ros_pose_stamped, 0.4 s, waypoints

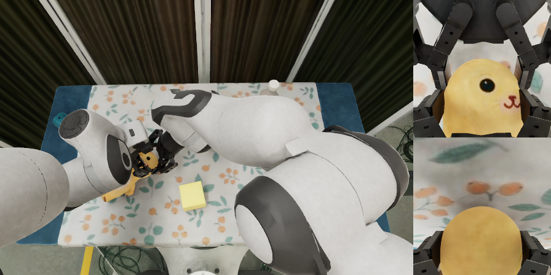R 449 167 50, -33 69 -64, -90 -43 0, 65. L 444 183 81, 8 -18 -98, -90 -43 1, 65. Camera 191 -33 868, 39 2 -92, 0 -100 -2
right_pose: {position: {x: 0.4490, y: 0.1667, z: 0.0503}, orientation: {x: -0.766, y: 0.484, z: 0.359, w: 0.225}}
right_gripper: {position: 0.0651}
left_pose: {position: {x: 0.4439, y: 0.1826, z: 0.0811}, orientation: {x: 0.841, y: -0.532, z: 0.081, w: 0.056}}
left_gripper: {position: 0.0647}

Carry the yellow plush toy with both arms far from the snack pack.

right_pose: {position: {x: 0.4507, y: 0.1669, z: 0.0463}, orientation: {x: -0.765, y: 0.484, z: 0.359, w: 0.227}}
right_gripper: {position: 0.0400}
left_pose: {position: {x: 0.4464, y: 0.1815, z: 0.0776}, orientation: {x: 0.840, y: -0.533, z: 0.084, w: 0.056}}
left_gripper: {position: 0.0540}
